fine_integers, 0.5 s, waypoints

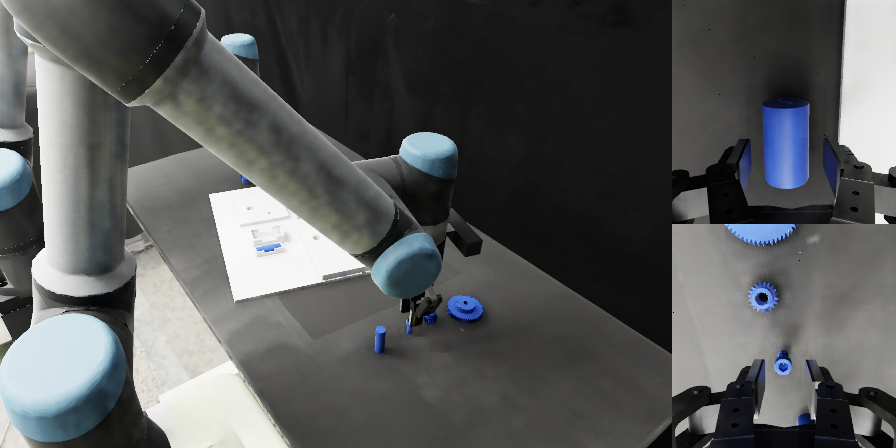R 484 -280 56, 0 0 -100, -31 -95 0, 27. L 522 329 50, 0 0 -100, -31 -95 0, 46. Camera 19 -702 660, 49 66 -57, 81 -59 0
48410,-27982,5595,31004,-4928,-20,2673,52156,32934,4997,-30985,4964,-51,4640

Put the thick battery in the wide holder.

48415,-27985,5603,31003,-4926,-3,2660,52060,33056,3251,-30980,4962,4,4244
